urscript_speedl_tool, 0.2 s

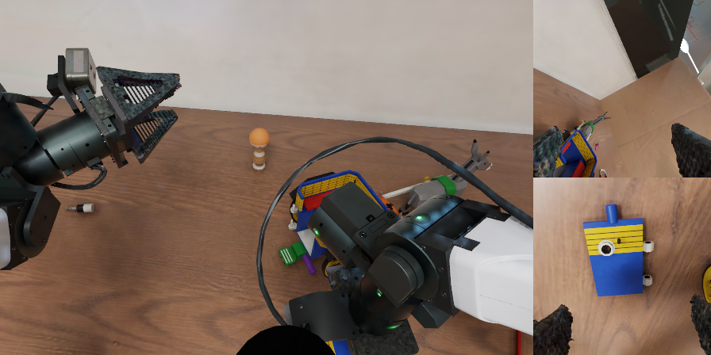R 133 473 184, 1 99 12, -17 -12 98, 84. L -119 253 377, 79 -10 61, 23 -87 -44, 77. Camera 567, 2 71 70, 100 -3 0

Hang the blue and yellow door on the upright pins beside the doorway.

speedl(in_tool([-0.008, -0.015, 0.024, 0.03, -0.03, -0.01]), a=5) # right
rq_move(24) # right
speedl(in_tool([0.000, 0.000, 0.000, 0.00, 0.00, 0.00]), a=5) # left
rq_move(40) # left
